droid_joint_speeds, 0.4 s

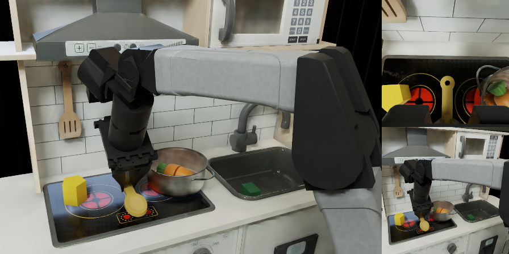R joints 29 114 109 -55 17 25, 420 196 37, 55 -3 -83, -1 -100 3, 13. Camera -120 346 378, 83 -41 -38, -43 -90 5

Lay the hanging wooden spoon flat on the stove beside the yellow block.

[0.00, -0.01, -0.10, 0.10, -0.01, 0.00, 1.00]
